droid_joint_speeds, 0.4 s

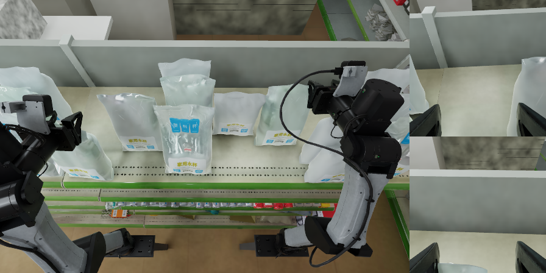R joints -4 93 139 -64 -6 -3, 390 -319 526, 95 4 -31, 5 -100 1, 62. L joints 19 82 140 -80 19 8, 283 347 532, 93 -3 -36, -3 -100 -1, 61. Camera -7 7 988, 45 -1 -89, 0 -100 1

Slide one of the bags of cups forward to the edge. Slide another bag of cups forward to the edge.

[0.46, 0.10, 0.01, 0.14, 0.45, 0.10, 0.37, -0.51, 0.01, -0.08, 0.14, -0.48, -0.18, 0.38]
